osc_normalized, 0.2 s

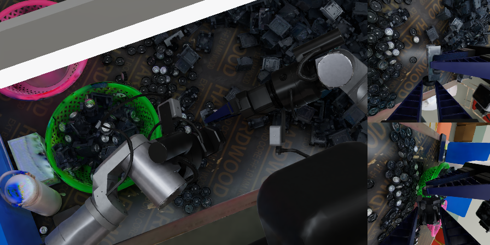R 357 -40 150, 5 87 -50, -8 50 86, 40. L 318 -27 147, 22 -57 -79, -7 -82 57, 23. Camera 100 142 1211, 25 -11 -96, -41 -91 0

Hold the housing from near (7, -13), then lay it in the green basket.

[-0.001, 0.000, -0.002, 0.000, 0.000, 0.000, 0.71, 0.030, 0.000, 0.007, -0.001, -0.001, -0.004, 0.88]
